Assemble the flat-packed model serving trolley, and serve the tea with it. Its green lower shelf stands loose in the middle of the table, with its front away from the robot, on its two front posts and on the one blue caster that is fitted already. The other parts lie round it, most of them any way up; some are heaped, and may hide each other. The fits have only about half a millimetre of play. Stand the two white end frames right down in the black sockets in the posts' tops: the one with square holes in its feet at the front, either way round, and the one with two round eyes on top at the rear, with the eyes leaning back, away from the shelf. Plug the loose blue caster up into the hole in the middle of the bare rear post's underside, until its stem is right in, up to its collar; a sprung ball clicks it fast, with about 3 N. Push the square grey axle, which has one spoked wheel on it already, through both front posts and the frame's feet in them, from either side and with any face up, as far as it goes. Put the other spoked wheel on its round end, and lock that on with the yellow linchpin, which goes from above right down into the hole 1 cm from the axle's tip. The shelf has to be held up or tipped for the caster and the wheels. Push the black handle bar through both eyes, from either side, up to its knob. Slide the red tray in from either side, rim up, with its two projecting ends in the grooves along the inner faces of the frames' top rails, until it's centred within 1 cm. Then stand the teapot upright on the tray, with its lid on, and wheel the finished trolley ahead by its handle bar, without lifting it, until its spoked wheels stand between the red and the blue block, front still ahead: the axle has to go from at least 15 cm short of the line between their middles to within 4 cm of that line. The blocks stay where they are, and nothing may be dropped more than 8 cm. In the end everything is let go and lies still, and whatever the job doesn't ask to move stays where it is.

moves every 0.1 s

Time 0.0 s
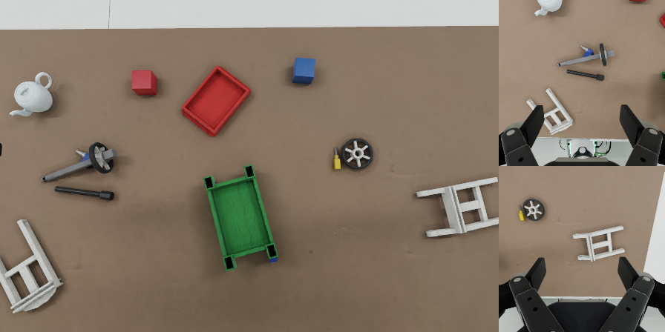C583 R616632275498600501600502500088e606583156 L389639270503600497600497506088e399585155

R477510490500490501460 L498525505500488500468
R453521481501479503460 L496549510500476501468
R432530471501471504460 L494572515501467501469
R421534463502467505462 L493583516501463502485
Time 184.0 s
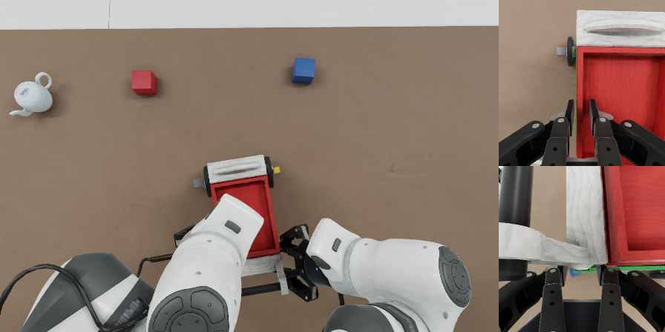C583 R513680222443582492486500599038e594583125 L486663242498598522598498517022e414583134

L500503495
L500503495
L500503495
L500503495
L500503495
L501503496
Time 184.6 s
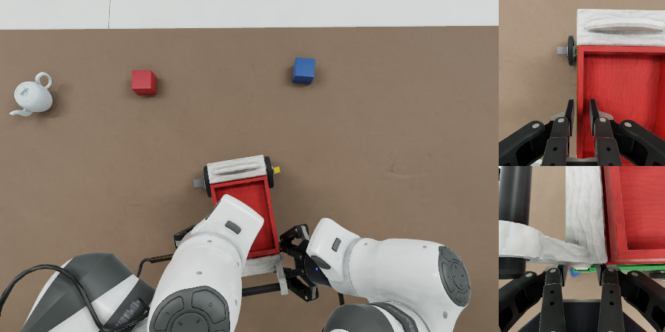C583 R513680222443582492486500599038e594583125 L486664242498598521598498517022e414583134

L501502497
R507491501 L501490495
R513482502 L502479493
R529470503 L491463499499503500540
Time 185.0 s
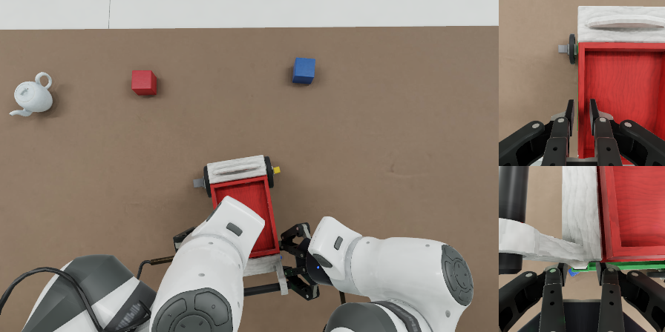C583 R514679223442581492487500599038e594583124 L485662241497598520599500517022e414583133

R544460502 L480451506498506500540
R560454499501498497500 L460454521496510499540
R569453495501497494500 L445464534494512499540
R547441486502496488500 L436478544492514499540
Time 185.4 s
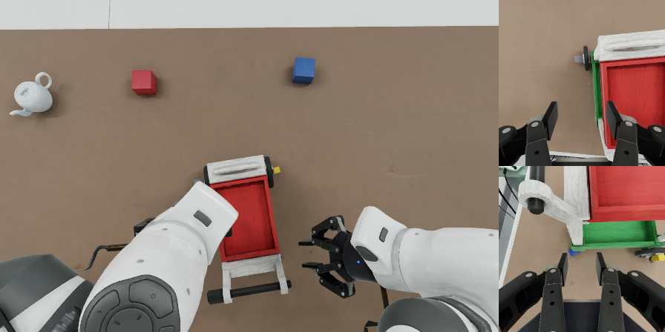C583 R529667226443582491486501599038e596584119 L472649246495598519600504506067e412583132

R521430479502496482500 L434488548491515499527
R490424473504497476500 L438498550490516499514
R472423470506497472500 L441506552490516498500
R455444465514500468500 L443515554490516498500
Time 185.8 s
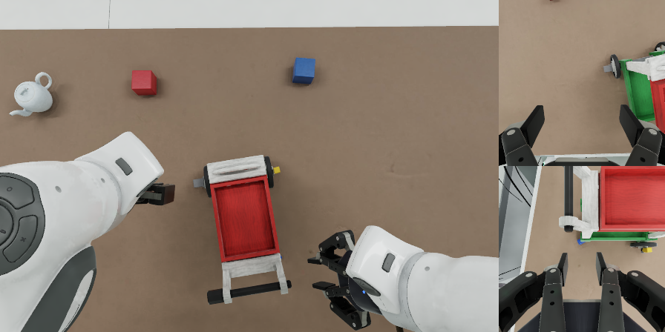C583 R528648222458591492484501599038e595586113 L452647258495599513599506491088e410583137

R446463462521502466500 L443521555490516499500
R440488460531505471500 L442526556491516500500
R439503460540506477500 L441529556491515501500
R457521478536506486500 L439533557492515502500
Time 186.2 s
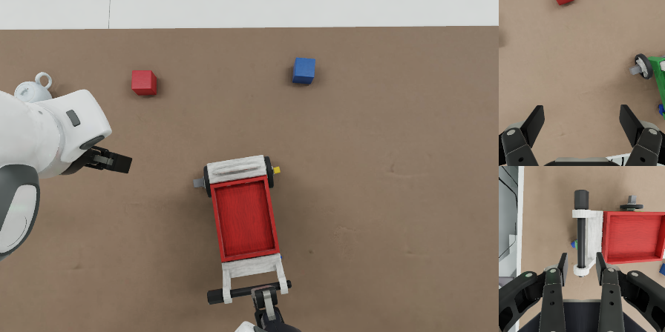C583 R505641210484598516483482597038e590589105 L433654271497600505596504474088e406584151

R479533493530505491500 L438536556492515502500
R504528508519505494500 L438539556493515502500
R517517515512504495500 L438542556493514503500
R520504514507504496500 L437543555493514503500
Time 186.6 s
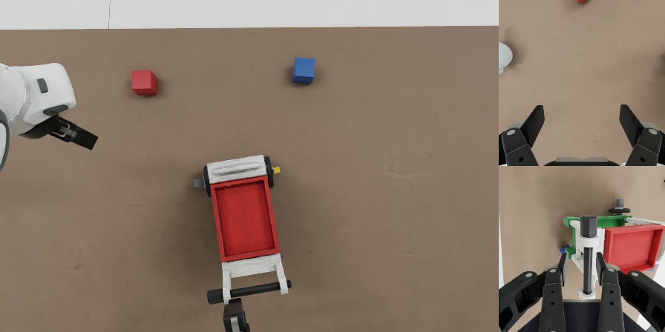C583 R496650206490592537485462591038e586596095 L411667286495600497590503457088e401590168

R516498510505502497500 L438544555493514503500
R514496507505502497500 L437544556493515503500
R513497505505501497500 L436544557493515503500
R512497503504501497500 L435544557494514503500
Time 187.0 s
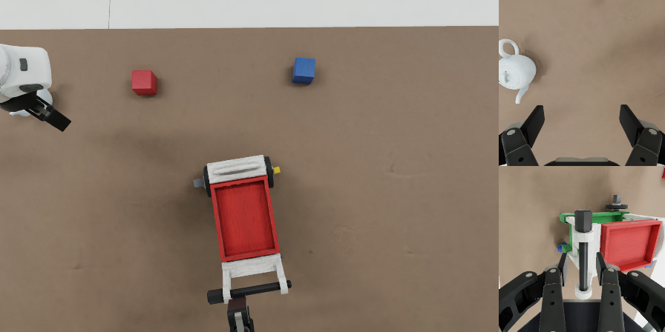C583 R497649208491592538485461591038e585596095 L394677297492599492583502445088e396598182

R510498502503501498500 L434544558494514503500
R507499500 L434545557494514503500
R504500499 L435546556494514503500
R502500499 L447551545495510502500
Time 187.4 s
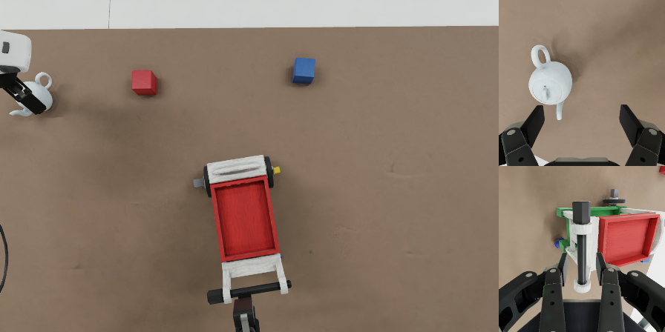C583 R500649208494591541485458590038e585598093 L373691311488598486572499431088e390616200

L460556534497507502500
L476543522499503502500
L486525513
L491508510
